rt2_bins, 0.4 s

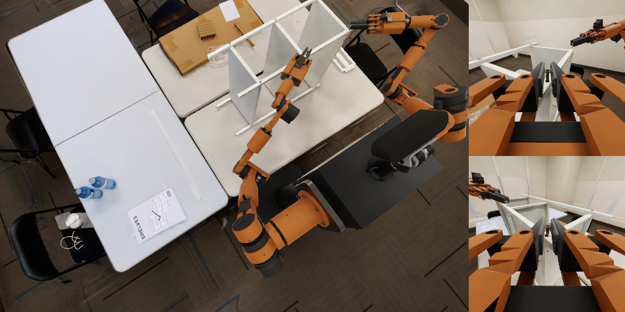R 508 -514 543, 64 73 -21, 76 -65 3, 10. L 509 -254 545, 45 -87 -22, -89 -46 0, 10. Camera 106 378 1400, 21 -13 -97, -54 -84 0

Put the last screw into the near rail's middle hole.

0 128 128 124 128 128 128 241 128 128 128 128 128 128 243
